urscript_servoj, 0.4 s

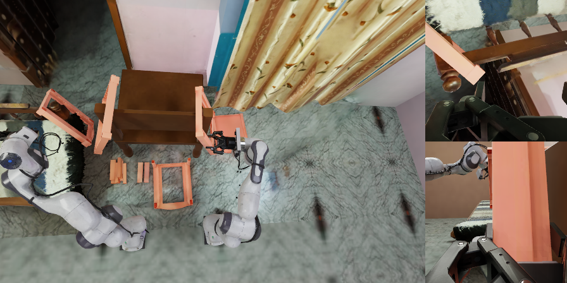R joints -3 -17 -16 -124 87 73 74, 444 -179 643, 2 99 13, 100 -2 -1, 64. L joints 15 -8 28 -86 -7 126 42, 482 749 710, 64 38 -67, -18 92 35, 88. Camera -3 -4 1913, 33 -15 -93, -5 -99 14
servoj([-0.0567, -0.2962, -0.2838, -2.1613, 1.5265, 1.2732, 1.2892]) # right
rq_move(71) # right
servoj([0.2561, -0.1414, 0.4869, -1.4968, -0.1281, 2.1997, 0.7390]) # left
rq_move(1) # left

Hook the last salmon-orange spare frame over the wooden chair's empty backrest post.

servoj([-0.0451, -0.3050, -0.2937, -2.1805, 1.5314, 1.2725, 1.2682]) # right
rq_move(188) # right
rq_move(0) # left
